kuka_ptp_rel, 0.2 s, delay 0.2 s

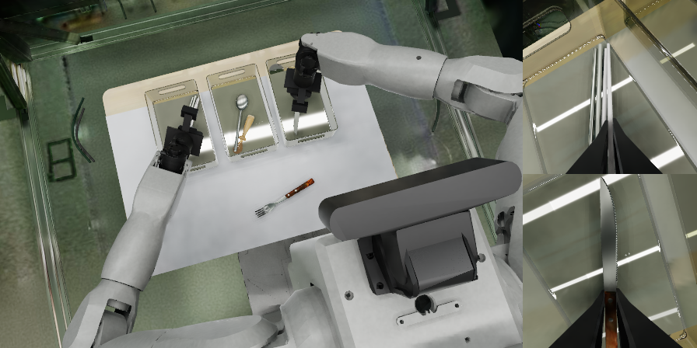R joints -59 -32 89 78 18 19 72, 551 -76 30, -19 9 -98, 41 91 0, 14. L joints 4 50 -34 -100 38 36 -5, 541 270 22, 61 -20 -76, -48 -87 -15, 5. Camera 144 148 1124, 19 -5 -98, -26 -97 0

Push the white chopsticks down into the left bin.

R: PTP_REL {A1 0.03, A2 0.08, A3 0.00, A4 -0.07, A5 0.08, A6 0.06, A7 -0.09}
R: GRIP(0.0)
L: PTP_REL {A1 -0.05, A2 -0.06, A3 -0.04, A4 -0.06, A5 -0.01, A6 0.00, A7 -0.10}
L: GRIP(0.0)
